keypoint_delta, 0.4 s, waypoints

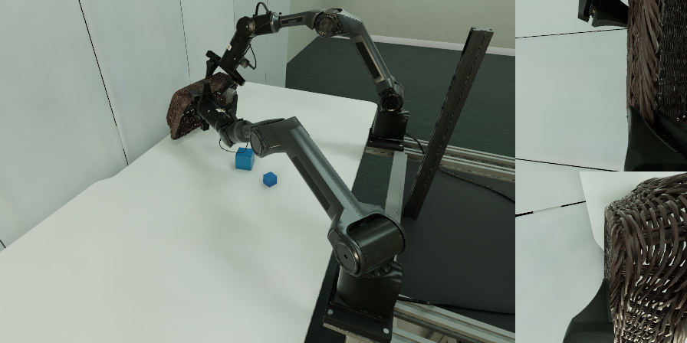R -143 420 1082, -52 85 5, 73 47 -49, 71. L -200 406 953, -60 -15 78, -12 99 10, 13. Camera 588, 0 59 81, 100 0 0

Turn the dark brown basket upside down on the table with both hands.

R498497495530520477470481519 L500500500501486498497513500
